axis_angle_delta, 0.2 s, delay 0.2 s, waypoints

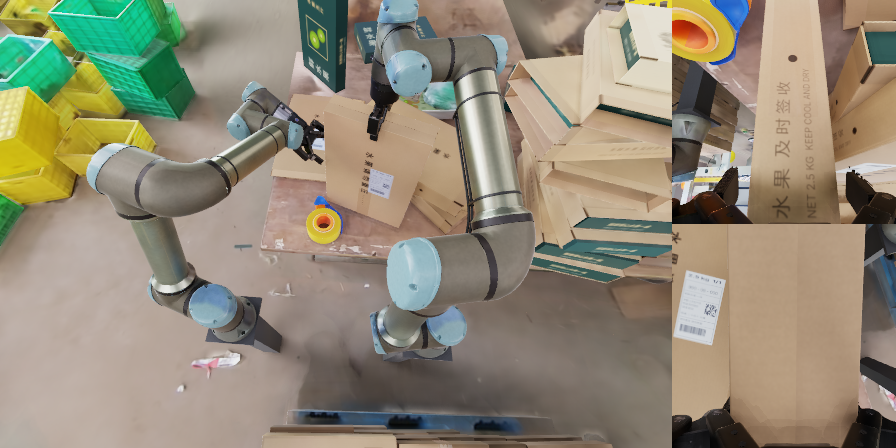R 475 -108 736, 0 0 -100, -94 34 0, 74. L 531 45 560, -30 -81 -50, 94 -34 -1, 87. Camera -170 -31 1363, 47 3 -88, 7 -100 0

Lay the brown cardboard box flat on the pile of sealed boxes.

right position: 0.0 0.0 2.8; rotation: 0.55 -0.83 -0.04 0.6; gripper: 3.4
left position: 0.3 0.8 0.5; rotation: -0.95 -0.26 0.15 0.5; gripper: 8.8
